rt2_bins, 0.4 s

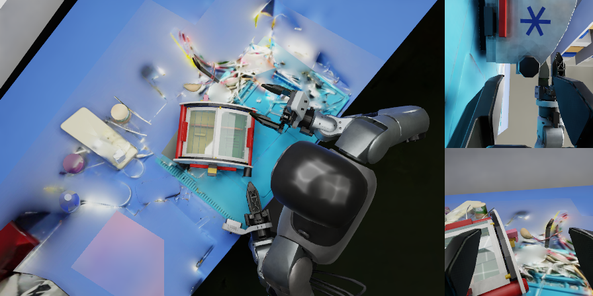R 224 -156 127, 98 17 1, 17 -98 -13, 72. L 131 24 57, 71 -70 1, 0 2 100, 41. Camera 130 154 1206, 10 -15 -98, -84 -55 0

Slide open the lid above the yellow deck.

0 131 122 133 132 126 120 29 128 128 128 128 128 128 123
